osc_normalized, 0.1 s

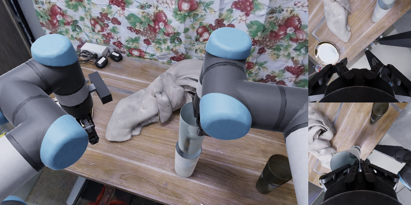R 405 -63 340, 3 3 -100, -84 -55 -4, 4. L 331 245 312, 4 -1 -100, -68 -73 -2, 85. Camera 24 -45 873, 62 19 -76, 29 -96 0

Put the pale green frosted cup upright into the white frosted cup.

[0.001, -0.001, -0.054, 0.000, 0.000, 0.000, 1.00, 0.000, 0.000, 0.000, 0.000, 0.000, 0.000, -1.00]
